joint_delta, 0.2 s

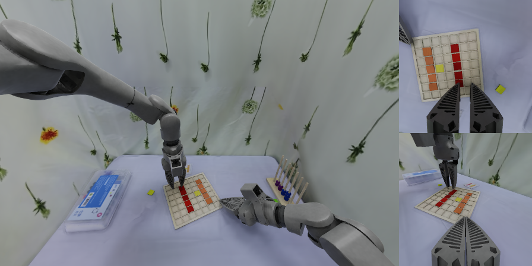R joints -100 -31 -1 -138 9 -43 31, 273 -69 21, 57 60 -57, 73 -69 0, 0. L joints -43 24 142 -90 -9 -21 -48, 354 134 36, 0 1 -100, -30 95 0, 30. Base. Camera -120 25 590, 87 0 -50, 0 -100 -1

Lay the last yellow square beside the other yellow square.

R504500500500501491499500 L482537523502624384559501 B500500500
